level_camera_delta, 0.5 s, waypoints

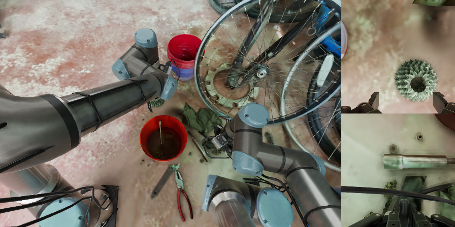R 244 706 177, 0 100 -1, -52 0 86, 17. L -69 687 462, 2 100 2, -28 3 -96, 88. Camera 766, 2 91 41, 100 -2 0

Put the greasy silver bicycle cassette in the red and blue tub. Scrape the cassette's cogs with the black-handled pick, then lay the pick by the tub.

R500500500500500500483 L511518500497503503500
